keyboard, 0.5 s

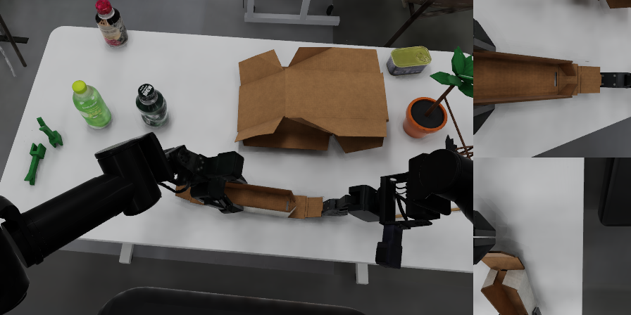R 207 868 244, -66 75 11, -74 -66 12, 2. L 5 871 275, 66 75 -10, -15 0 -99, 54. Camera 896, 0 92 39, 100 0 0

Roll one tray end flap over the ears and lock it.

R> a44 r13 w7 l2 z30 L> x3
